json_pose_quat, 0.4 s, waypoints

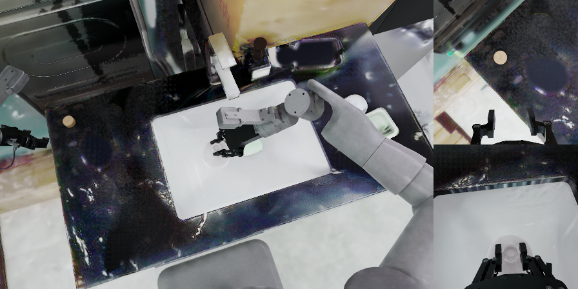R 425 -108 203, 7 76 -64, 100 -8 1, 24. L 555 307 289, 26 -23 -94, -65 -76 0, 44. Camera 154 -17 1084, 30 -10 -95, -31 -95 0
{"right": {"position": [0.425, -0.108, 0.203], "rotation": [0.281, -0.666, -0.615, -0.314], "gripper": 0.024}, "left": {"position": [0.555, 0.307, 0.289], "rotation": [0.062, 0.924, -0.341, 0.163], "gripper": 0.044}}

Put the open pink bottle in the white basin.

{"right": {"position": [0.423, -0.108, 0.149], "rotation": [0.283, -0.669, -0.611, -0.314], "gripper": 0.009}, "left": {"rotation": [0.061, 0.924, -0.341, 0.163]}}
